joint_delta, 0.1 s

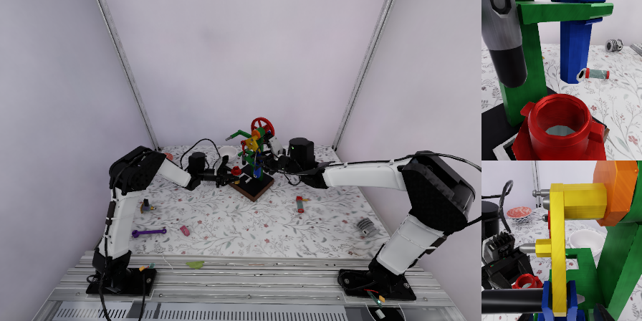R joints 42 96 58 23 -8 -2, 378 -58 229, 65 71 -25, 74 -68 -1, 45. L joints -26 130 67 46 59 14, 391 43 107, 7 -99 -14, -100 -7 0, 30. Camera -176 4 666, 77 2 -64, 1 -100 -2

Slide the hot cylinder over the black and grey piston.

R500500499504498497499 L500500500500500500470
